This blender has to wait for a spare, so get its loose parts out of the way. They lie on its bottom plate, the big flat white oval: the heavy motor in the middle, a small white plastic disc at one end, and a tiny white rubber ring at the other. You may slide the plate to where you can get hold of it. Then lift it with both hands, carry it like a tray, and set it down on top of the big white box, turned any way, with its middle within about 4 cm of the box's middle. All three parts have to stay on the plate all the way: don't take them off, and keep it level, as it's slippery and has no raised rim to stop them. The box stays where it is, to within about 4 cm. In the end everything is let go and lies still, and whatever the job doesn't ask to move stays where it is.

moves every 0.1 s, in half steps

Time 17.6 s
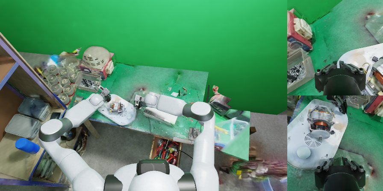C561 R487817408458585534518472594030e582708338 L439813426514580559573531440008e393707312

L500500500500500500500
hold
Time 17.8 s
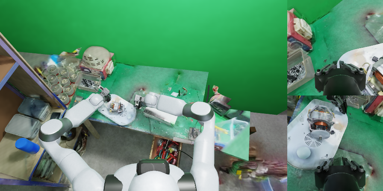C561 R487817408458585534518472594030e582708338 L439813426514580559573532440009e393707312

L500506496
L502506496
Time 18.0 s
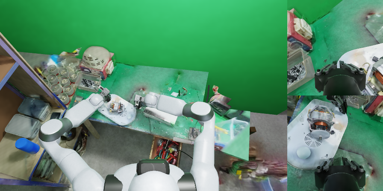C561 R487817408458585534519472594030e582708338 L439813426514580559573532440009e394707312

L502506496
L500506500494504500500
R498500502 L496504506490506503500
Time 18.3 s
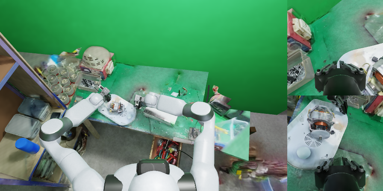C561 R487817408458585534519472594030e582708338 L440813427515581556572530438009e395706313

L491508517485510509500
R498500504 L488508525479514511500
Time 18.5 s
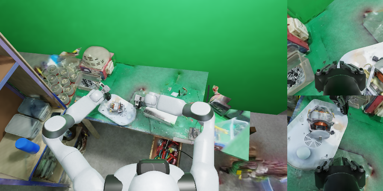C561 R487817408459585534519472594030e582708338 L440814428515585550568527432009e398705317

R496500504 L486510523479514511500
R496500506 L482510523481514513500
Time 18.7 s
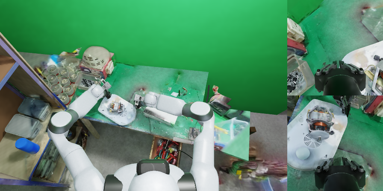C561 R486817409459585534518472594030e581708339 L440816429515590541563524426009e405704322

R496500506 L485516511479514513500e569486549
R496500506 L488514507479514513500e573492545
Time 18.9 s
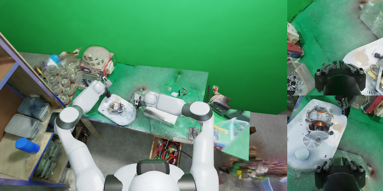C561 R486817409459585534519472594030e581708339 L440817429513594533557520420009e411703327

R494500504 L488510501485512511500
R496500504 L490508497490508507500
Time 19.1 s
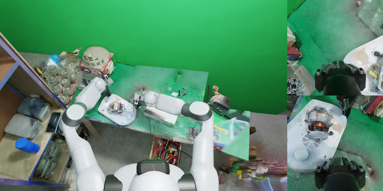C561 R486817410459585534519472594030e580708339 L440818429512595528553517417009e416703330

R498502498e494492502 L491506487496502504500
R498502494e496490502 L495504480
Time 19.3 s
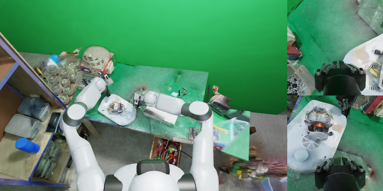C561 R486817409458585534519472594030e580708339 L439818429510595528553518417009e416702329

R499502488 L500504464
R499500482 L503506454
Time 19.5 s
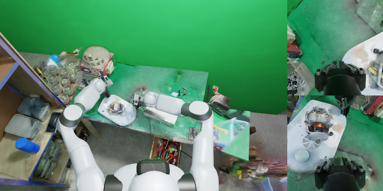C561 R485817408459584534519471594030e580707339 L438817427510595529553520417009e413701328

R501502480 L506508447
R501502480 L508510443e475476486
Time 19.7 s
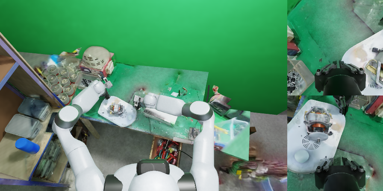C561 R485817406459584534519471594030e581707339 L438817423510595529553520418009e409699326

R503500482 L510510443494502498500e477474486
R503500484 L506510441494504500500
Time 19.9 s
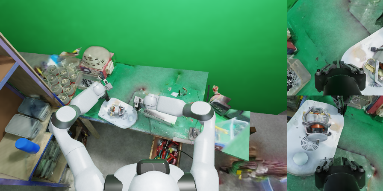C561 R486817405459585534518472594030e582707338 L438817419510595528553519417009e407696324

R503500484 L504512442
R503500484 L504512442
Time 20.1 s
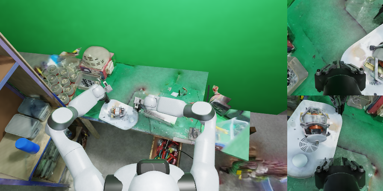C561 R486817403459585534518471594030e583707338 L438817414510595528553519417009e404695322

R503500484 L504512442
R501500482e502486500 L504510444e483478485
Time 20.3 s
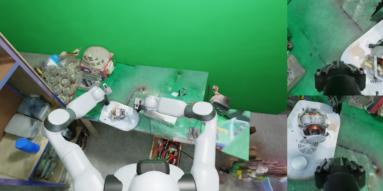C561 R487817402459584534519472594030e584706338 L438817410510595528553519417008e401693320

R501498482e502484502 L506510443e487474487
R503500484 L504508448
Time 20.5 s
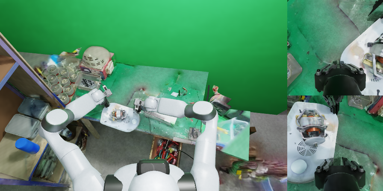C561 R486817400458584534519471594030e584705338 L438817406510595528552519417008e400691319

R501502486 L503510458
R503504488 L504510466
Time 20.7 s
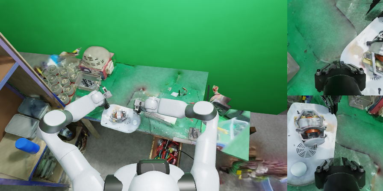C561 R486817399458584534519471594030e585704338 L438817403510595528552519417008e399690317

R503502490 L504508470e500482498
R503502490 L504508468e504478500
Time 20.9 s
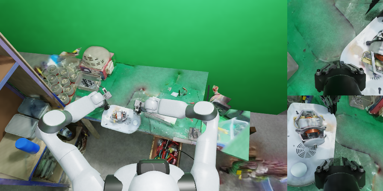C561 R487817398458584534519471594030e585704338 L438817402510595528553518417009e399689317

R501502492e494486502 L502508470
R501502492e492484503 L502508472
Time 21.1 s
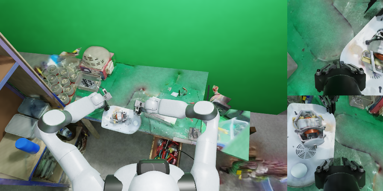C561 R487817397458584534519472594030e585703338 L438817400510596528552519417009e398687317

R501502492 L502508474
R501502492 L502508474e506482502
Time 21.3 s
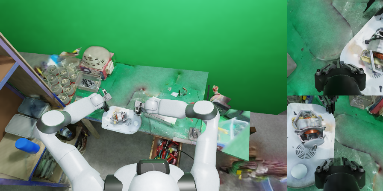C561 R487816397459584534519471594030e585702338 L438817399511595528553518417009e398687316

R500502494 L503508478e508482505
R502504496 L501508484
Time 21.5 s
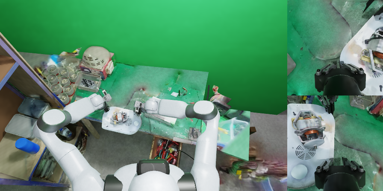C561 R487816397458584534519471594030e585702338 L438817398510596528552518417009e399685317

R502504498 L503508488
L503508488
L503508488
L503508488
L503508488
L503506488
L503506488
L501506490
L501506490
L501506490
L501506490
L501506490
L501506490
L501506490
L501506492
L501506492
L501506492
L501506492
L501506492
L501506492
L501506492
L501506492
L501506492
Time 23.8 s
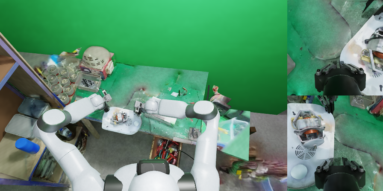C561 R487817396458584534519472594030e585702338 L438817397510596527552518417009e399685317

R506482500502498502500 L502488498502502500500
R512466499506496504500 L504472502504504500500
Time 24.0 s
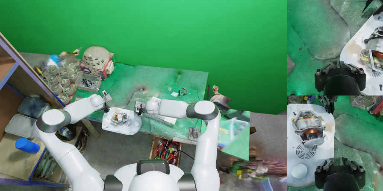C561 R488815396457584534518471594030e587701337 L439817396511596527551518416009e398684316

R521444491517490509500 L496450502514510497505
R529432480525484512500 L490432503524514496505
